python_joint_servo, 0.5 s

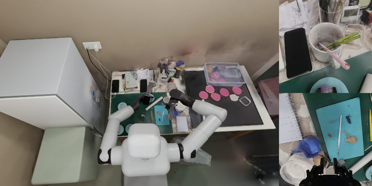R joints 106 51 -127 -99 -8 -27 60, 396 -255 130, 1 1 -100, 28 96 1, 21. L joints -63 -3 88 -47 -100 28 40, 585 -91 48, 56 -19 -81, -31 -95 0, 27. Camera -90 19 1364, 48 -1 -88, -6 -100 -2
right.servo_j([1.846, 0.887, -2.215, -1.727, -0.134, -0.478, 1.042])
right.gripper.move(0.021)
left.servo_j([-1.103, -0.061, 1.543, -0.818, -1.754, 0.492, 0.697])
left.gripper.move(0.027)

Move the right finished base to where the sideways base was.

left.servo_j([-1.104, 0.037, 1.541, -0.916, -1.755, 0.492, 0.697])
left.gripper.move(0.023)
